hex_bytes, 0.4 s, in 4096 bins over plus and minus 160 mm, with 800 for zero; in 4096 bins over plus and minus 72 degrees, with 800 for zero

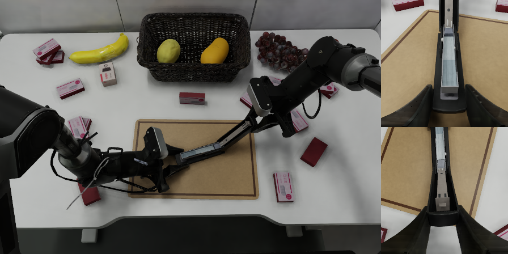R 140 601 315, -48 86 -14, -29 -1 96, 29. L -27 686 261, 82 50 27, 31 1 -95, 33. Camera 699, 0 89 45, 100 1 0

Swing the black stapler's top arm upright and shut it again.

A5780481C7FA8327F8BEE7FC7FF7FD800800800CC8
